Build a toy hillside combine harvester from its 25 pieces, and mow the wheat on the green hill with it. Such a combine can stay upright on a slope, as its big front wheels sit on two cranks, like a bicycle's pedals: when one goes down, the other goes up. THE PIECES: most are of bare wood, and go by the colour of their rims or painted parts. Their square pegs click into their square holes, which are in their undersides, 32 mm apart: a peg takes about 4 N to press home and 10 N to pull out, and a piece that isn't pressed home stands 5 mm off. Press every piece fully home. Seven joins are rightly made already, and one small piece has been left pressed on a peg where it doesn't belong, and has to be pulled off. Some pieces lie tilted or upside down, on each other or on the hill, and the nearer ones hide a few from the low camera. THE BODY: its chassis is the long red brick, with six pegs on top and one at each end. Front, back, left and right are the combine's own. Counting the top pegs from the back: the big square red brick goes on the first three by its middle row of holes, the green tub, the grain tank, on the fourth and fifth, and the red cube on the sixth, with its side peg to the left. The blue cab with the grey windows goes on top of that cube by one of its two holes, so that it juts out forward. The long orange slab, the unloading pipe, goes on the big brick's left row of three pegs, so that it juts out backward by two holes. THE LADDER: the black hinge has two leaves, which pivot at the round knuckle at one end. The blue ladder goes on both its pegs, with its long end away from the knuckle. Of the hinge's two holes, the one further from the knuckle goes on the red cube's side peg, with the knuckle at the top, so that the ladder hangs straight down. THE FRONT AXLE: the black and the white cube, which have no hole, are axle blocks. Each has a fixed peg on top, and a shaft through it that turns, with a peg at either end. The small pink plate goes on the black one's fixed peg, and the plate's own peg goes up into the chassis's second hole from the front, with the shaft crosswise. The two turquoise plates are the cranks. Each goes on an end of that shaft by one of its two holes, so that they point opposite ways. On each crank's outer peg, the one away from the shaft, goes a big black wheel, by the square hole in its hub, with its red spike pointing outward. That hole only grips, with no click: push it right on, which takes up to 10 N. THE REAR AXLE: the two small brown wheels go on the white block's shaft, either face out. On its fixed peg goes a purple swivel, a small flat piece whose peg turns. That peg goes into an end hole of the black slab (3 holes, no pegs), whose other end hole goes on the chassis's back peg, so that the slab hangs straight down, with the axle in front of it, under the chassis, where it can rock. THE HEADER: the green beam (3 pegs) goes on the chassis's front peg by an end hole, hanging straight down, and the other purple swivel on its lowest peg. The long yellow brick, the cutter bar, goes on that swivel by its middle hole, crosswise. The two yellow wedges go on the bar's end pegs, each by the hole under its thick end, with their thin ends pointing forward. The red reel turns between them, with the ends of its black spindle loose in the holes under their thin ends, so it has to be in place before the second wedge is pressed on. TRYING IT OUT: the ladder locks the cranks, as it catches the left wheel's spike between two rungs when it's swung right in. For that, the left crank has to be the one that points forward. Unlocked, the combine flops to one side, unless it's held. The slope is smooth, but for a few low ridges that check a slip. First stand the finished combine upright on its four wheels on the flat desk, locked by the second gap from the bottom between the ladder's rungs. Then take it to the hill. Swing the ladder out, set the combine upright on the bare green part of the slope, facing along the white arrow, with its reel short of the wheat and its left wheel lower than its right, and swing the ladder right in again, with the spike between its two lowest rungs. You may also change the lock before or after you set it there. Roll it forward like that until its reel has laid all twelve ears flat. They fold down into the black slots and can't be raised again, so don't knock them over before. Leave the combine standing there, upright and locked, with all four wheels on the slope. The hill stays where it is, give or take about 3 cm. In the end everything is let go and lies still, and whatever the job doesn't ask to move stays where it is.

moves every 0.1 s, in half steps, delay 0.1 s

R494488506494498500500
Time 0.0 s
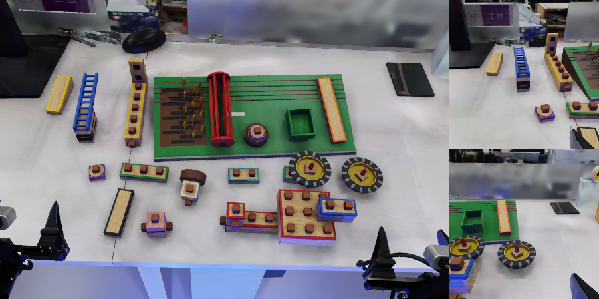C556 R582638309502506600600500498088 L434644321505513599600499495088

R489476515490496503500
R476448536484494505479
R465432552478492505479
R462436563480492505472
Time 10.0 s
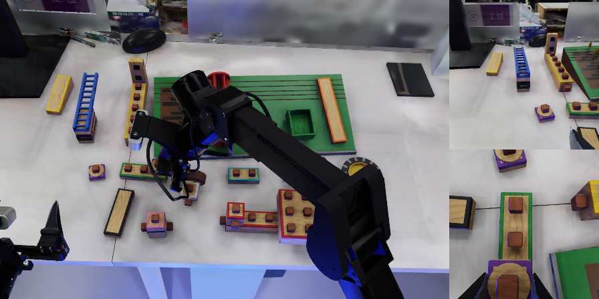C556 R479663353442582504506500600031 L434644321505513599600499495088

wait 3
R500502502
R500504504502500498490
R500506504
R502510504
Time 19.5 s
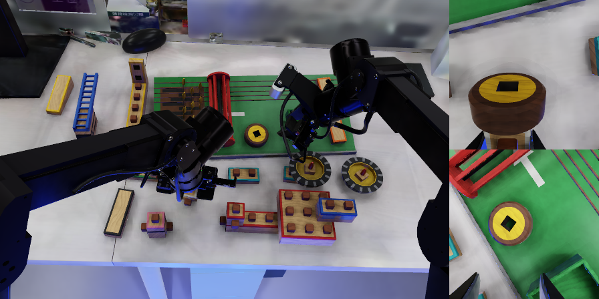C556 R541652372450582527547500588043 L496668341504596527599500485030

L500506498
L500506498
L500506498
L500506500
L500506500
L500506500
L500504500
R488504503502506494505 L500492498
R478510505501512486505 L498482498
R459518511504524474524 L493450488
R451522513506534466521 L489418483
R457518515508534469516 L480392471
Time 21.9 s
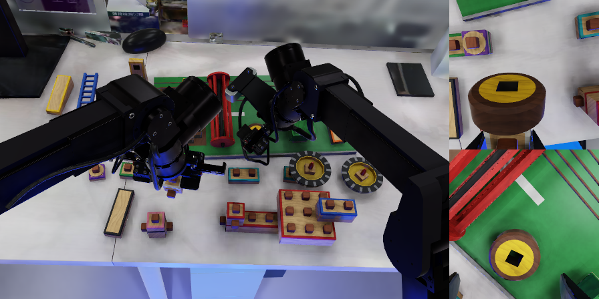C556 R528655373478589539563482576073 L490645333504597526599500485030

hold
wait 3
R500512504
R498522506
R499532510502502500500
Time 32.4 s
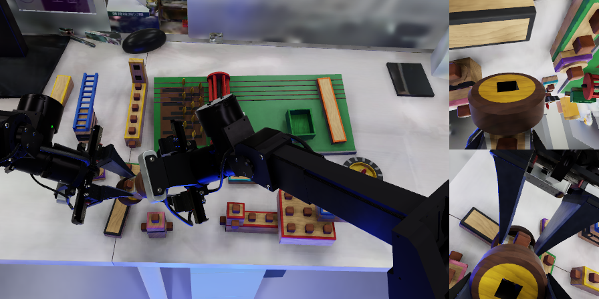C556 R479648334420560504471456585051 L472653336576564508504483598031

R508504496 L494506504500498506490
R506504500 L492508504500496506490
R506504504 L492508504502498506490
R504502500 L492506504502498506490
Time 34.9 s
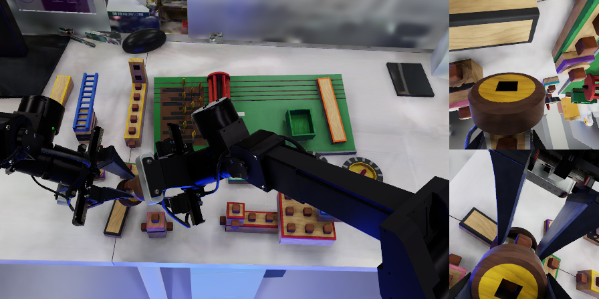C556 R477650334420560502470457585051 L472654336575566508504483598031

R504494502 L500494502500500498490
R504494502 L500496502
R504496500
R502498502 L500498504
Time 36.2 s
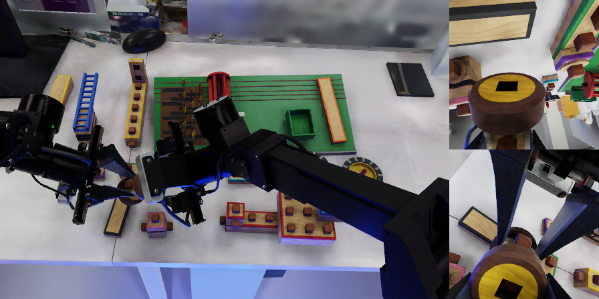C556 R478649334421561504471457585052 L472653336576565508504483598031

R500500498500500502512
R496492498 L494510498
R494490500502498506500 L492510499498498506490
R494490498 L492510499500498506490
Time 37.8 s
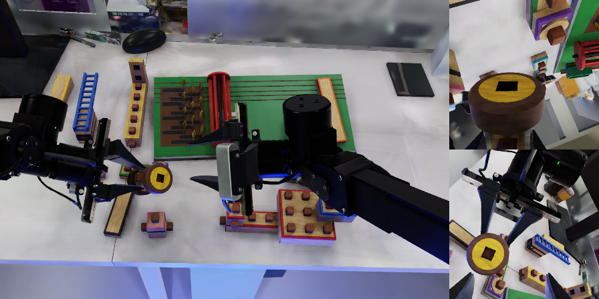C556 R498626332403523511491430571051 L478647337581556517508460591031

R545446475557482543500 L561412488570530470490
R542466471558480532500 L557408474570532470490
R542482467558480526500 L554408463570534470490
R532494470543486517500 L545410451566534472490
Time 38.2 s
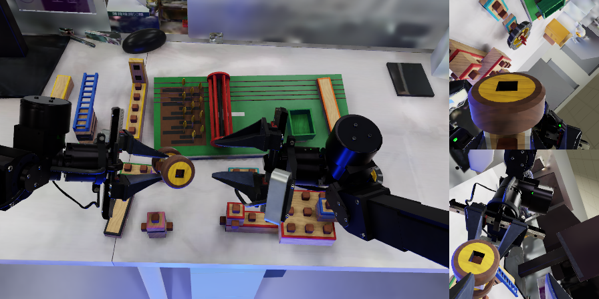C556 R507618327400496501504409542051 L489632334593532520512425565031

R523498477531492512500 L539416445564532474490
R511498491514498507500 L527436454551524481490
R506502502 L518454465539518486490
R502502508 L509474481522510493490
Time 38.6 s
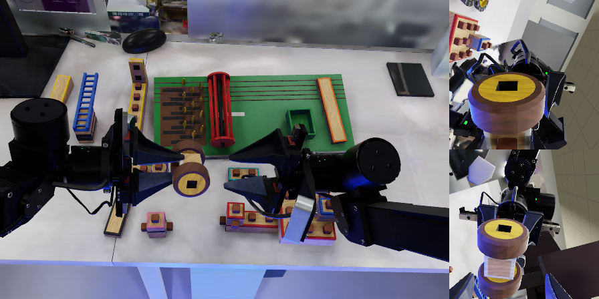C556 R511618322401490491507403524051 L495619324599513511508407535031

R501504510 L506488494512504495490
R501506510496506500500 L504494498506502498490
R501506510496506500500 L502494500
R501504510 L502496500
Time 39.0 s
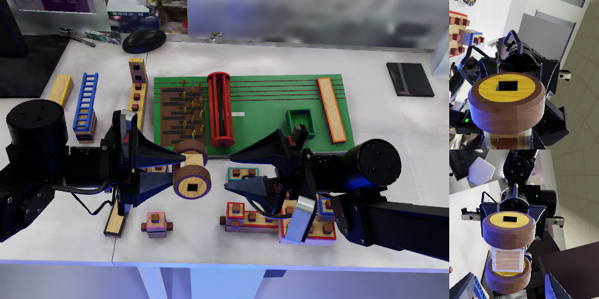C556 R511618322401490491507403525051 L495618323599510509507405530031

R501500508 L502496500
R500500504 L502496500
hold
hold
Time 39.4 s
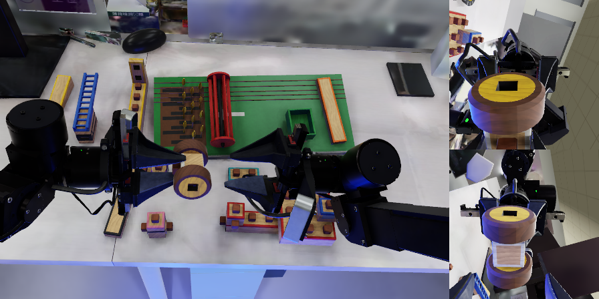C556 R511618323401490493508404525051 L496617323599510509507405529031

hold
hold
R490500501
R478502501498498498500
R466502502
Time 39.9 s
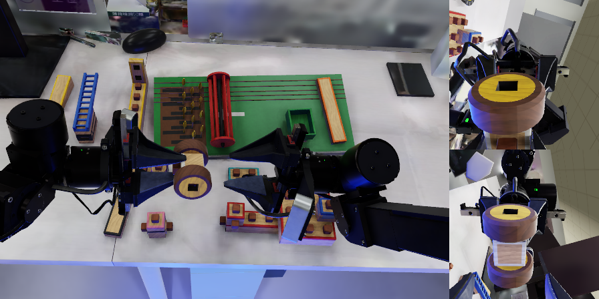C556 R511619323401490494508404526051 L496617323599509509506404529031

R464500502498496498500
R468502502
R482500503
R484500501
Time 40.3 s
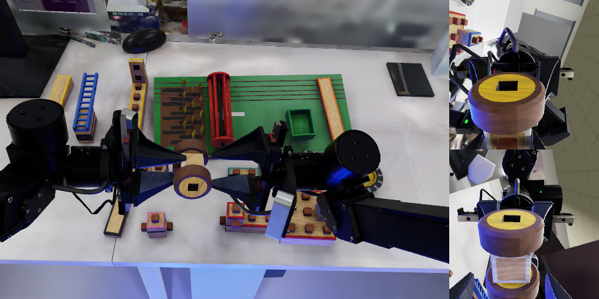C556 R505619323401491492507404527051 L496617323599509509506404529031

R484498499
R482498497
R482496499
R488496501
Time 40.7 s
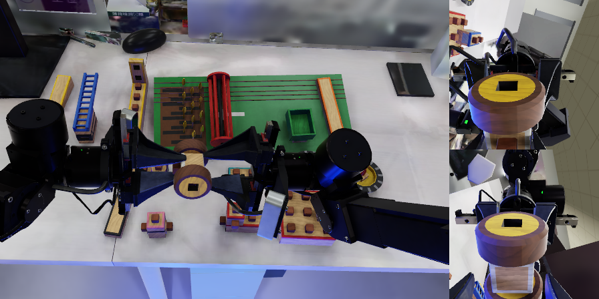C556 R502619323401491492506404527051 L496617323599509509506404529031

R488498499
R486498499
R488498497
R494496498
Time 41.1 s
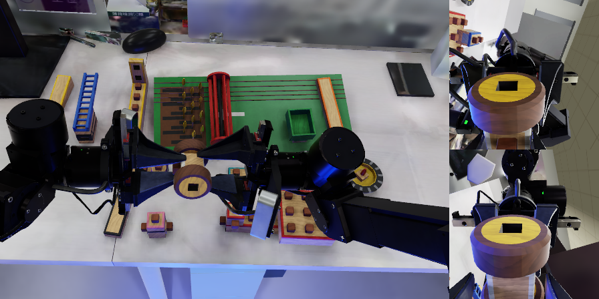C556 R500619323401491492506404527051 L496617323599509509506404529031

hold
R498498498500498500460
R498496498500498500460
R498496498500498500462
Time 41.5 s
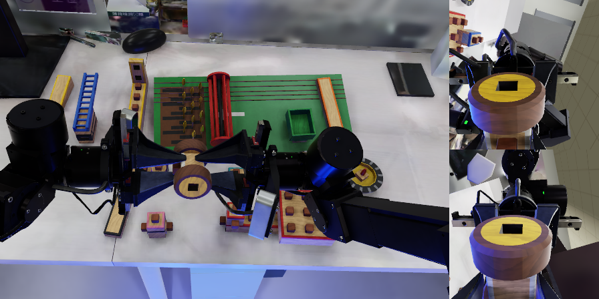C556 R500619324401491493506404527034 L496617323599509509507404529031

R498500498500498500470
R500500498500498500470
R500500496500498500470
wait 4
L500500500500500500514
L500500500502500500514
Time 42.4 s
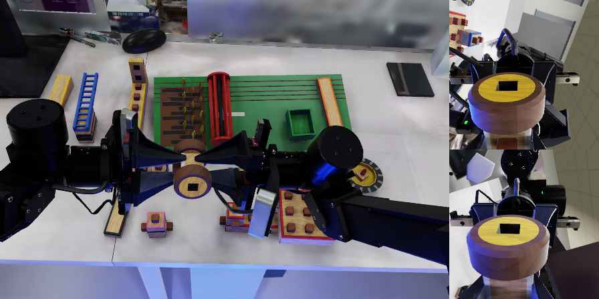C556 R499619324401491493507404527031 L496617323599509509507404529031

L500500500500500500512
R502498504
R502498506
R502500504
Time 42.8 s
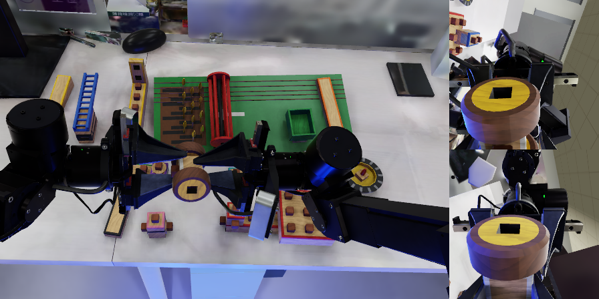C556 R499619323401491491506404528031 L496617323599509509506404527043

R500500504
L488500499
L476498498
L456500499500498502500
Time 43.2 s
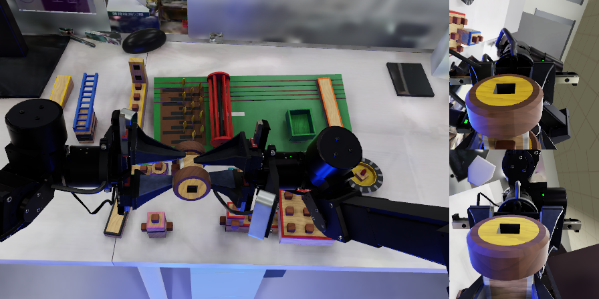C556 R499619323401491491506404528031 L495617323599509509506404528043

L442502502500498504500
R504500498 L451522525501492516510
R506500496 L467538544504486526510
R521500481 L484570565505478544505
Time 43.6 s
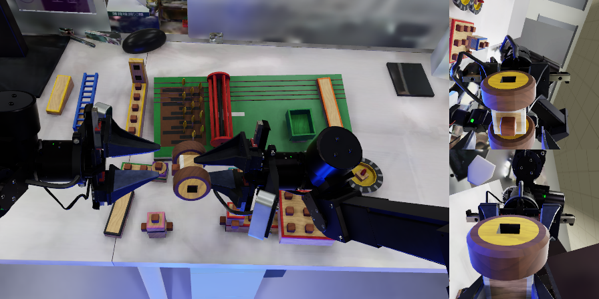C556 R499619323401491492506404528031 L486617326598514512510404527050

R534496468 L493594581506474560500
R536492464 L490606571507482572500
R532494464 L481612555507492576500
R519496477 L468608534503502578500
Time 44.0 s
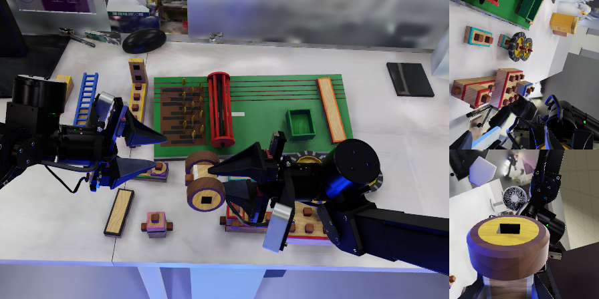C556 R505619318401491493507404527031 L485633339585547524541413527053

R507496488 L461602520501510580500
R502498494 L454588503499520578500
R500498496 L449582493497526578500
R500498496 L443568484493534575500
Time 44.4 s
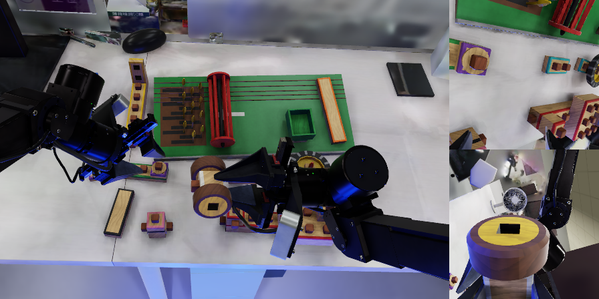C556 R506619317401491492507404527031 L479650343555581520579442520053

R500498496 L439558480491538573500
R502498496 L438544476488540567500
L436534474486540565500
L450522477487534549500
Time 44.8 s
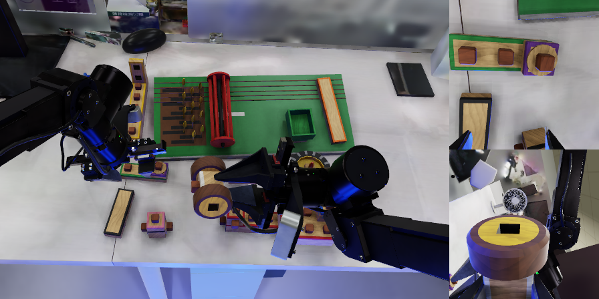C556 R506619316401491492506404527031 L470659341520598506598480500053

L461514482490524537500
L475508488493514520500
L483504491497506510500
L490504493496502506500
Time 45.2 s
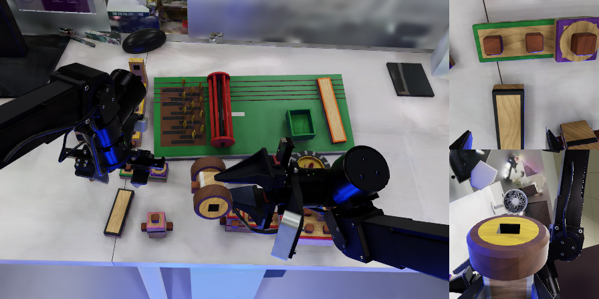C556 R506619316401491492506404527031 L464661338503600501599498487053

L492504495
L492504495
L492504495
L494502496
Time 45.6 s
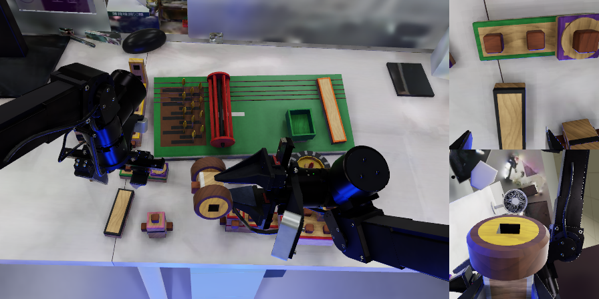C556 R506619316401491492506404527031 L464661338502600500599498486053

L496502496
hold
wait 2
L500512500
L500522500
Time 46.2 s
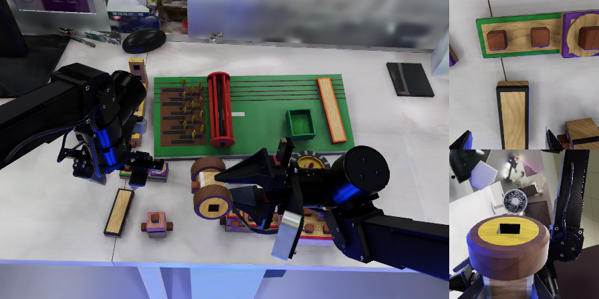C556 R507619316401491492506404527031 L463662338500600499599500486053

L502534504
L502536506
L502534506
L502520504
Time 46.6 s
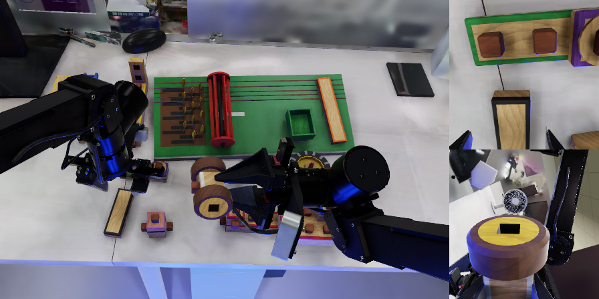C556 R507619316401491492506404527031 L463668337500600498599500486053

L502516504
L502516504
L500518504
L500516504
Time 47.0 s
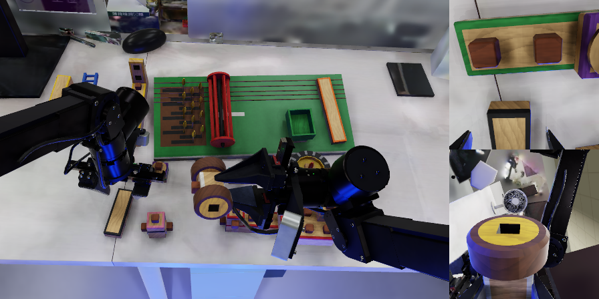C556 R507619316401491492506404527031 L464671337500600499599500486053

L502512502
L502512502
L500514502
L500512502
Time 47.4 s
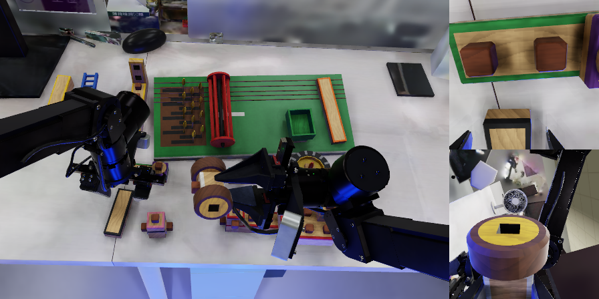C556 R507619316401491492506404527031 L464673338500600499599500486053

L500506502
L502502504
L502502502500500500460
L500502502500500500460
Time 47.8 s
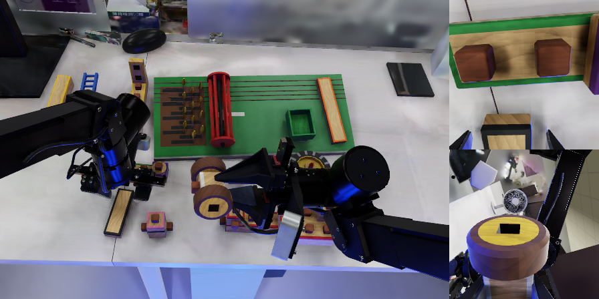C556 R507619316401491492506404527031 L464674337500600499599500486046

L500500502500500498461
L502498502500500498470
L500498502500500500470
L500500502500500500470
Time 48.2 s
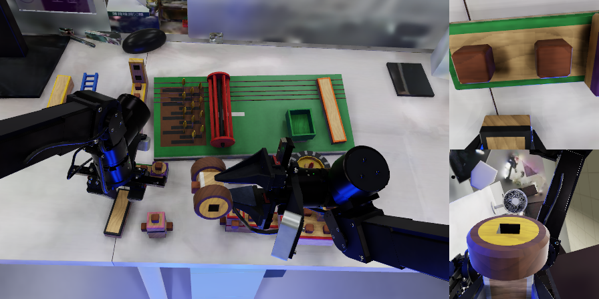C556 R507619316401491492506404527031 L464674338500600499599500486031

hold
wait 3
L500488500
L500478500
L487460511500492500490
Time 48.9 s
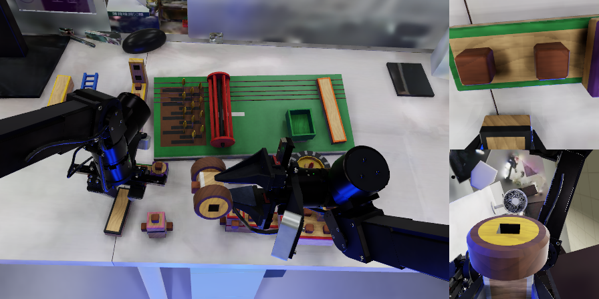C556 R507619316401491492506404527031 L464674338500600499599500486031

L475448522500484500490
L451448543500468500490
L433458554498456500490
L431482550498456500490
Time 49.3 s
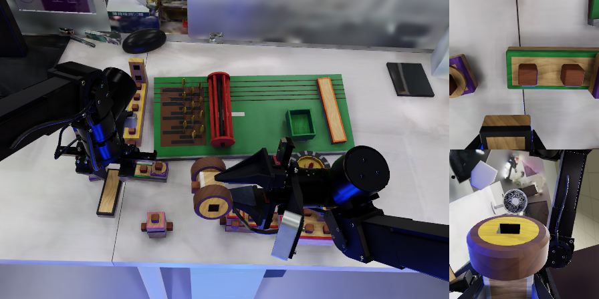C556 R507619316401491492506404527031 L458665345500600500600500498031

L442498536496462500490
L469508518496478498490
L488512507498488498490
L500508500
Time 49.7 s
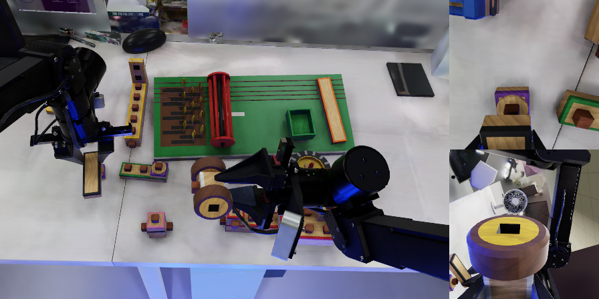C556 R507619316401491492506404527031 L448664352500600499598501518031

L504504500
L504504498
L504504498
hold
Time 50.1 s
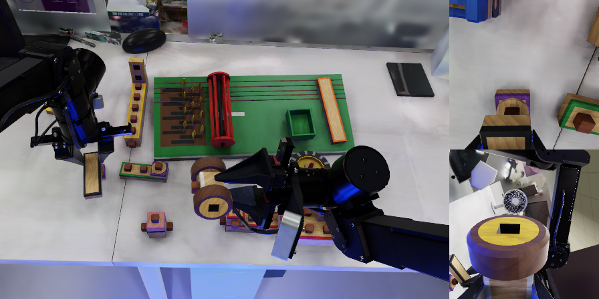C556 R507619316401491492506404527031 L448665353500600499598500520031

hold
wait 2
L500504498
L500508498
L500510498500502500490
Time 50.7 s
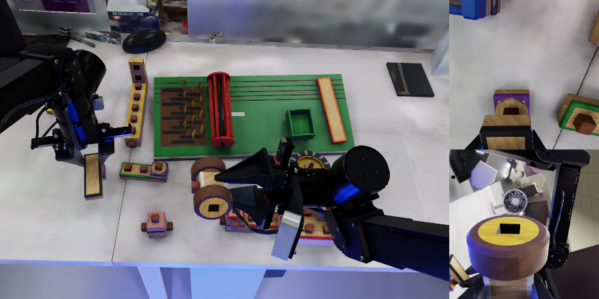C556 R507619316401491492506404527031 L448666352500600499598500520031

L502510500
L502510500
L500510502
L500510502
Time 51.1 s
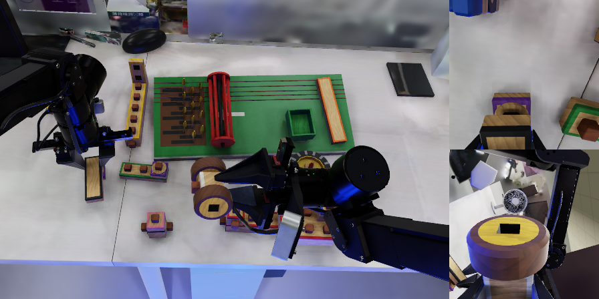C556 R507619316401491492506404527031 L448668352500600499598500520031

L500508500
L500504500
hold
hold
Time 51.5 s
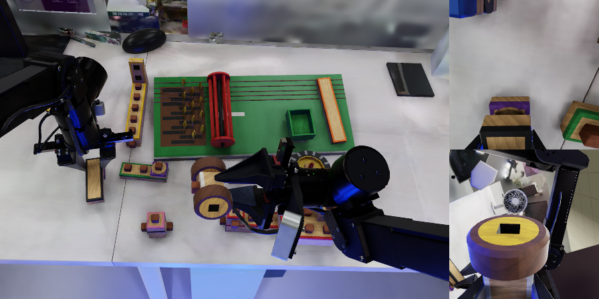C556 R507619316401491492506404527031 L448669352501600499598500520031

hold
L500508500
L500514500
L498514500
L498514498496500500490
L500516494
